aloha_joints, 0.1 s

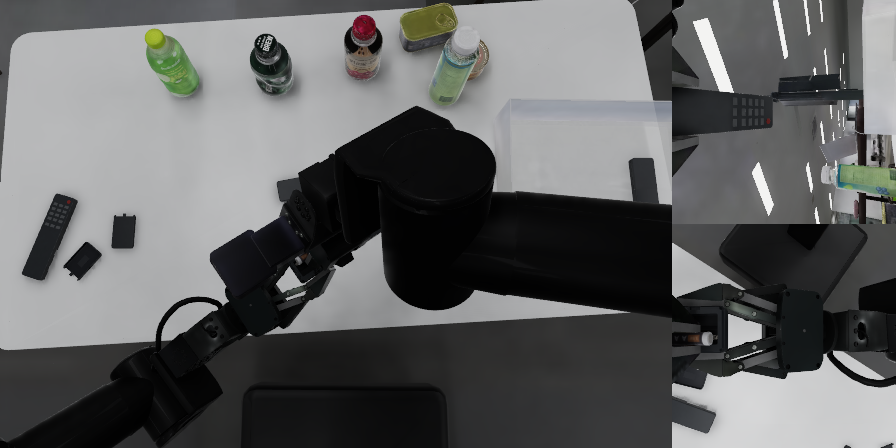R joints -90 -23 101 -102 -25 39 61, 394 40 243, -14 21 -97, 81 58 0, 10. L joints -23 38 -79 -73 -140 61 4, 386 39 210, 55 -78 29, 82 58 1, 38. Camera 304 1 853, 20 2 -98, 1 -100 -2
[-0.403, 0.657, -1.374, -1.277, -2.452, 1.066, 0.076, 0.35, -1.576, -0.398, 1.770, -1.786, -0.432, 0.681, 1.061, 0.09]

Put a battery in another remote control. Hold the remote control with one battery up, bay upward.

[-0.403, 0.657, -1.374, -1.277, -2.452, 1.066, 0.076, 0.20, -1.574, -0.395, 1.771, -1.785, -0.431, 0.680, 1.059, 0.00]
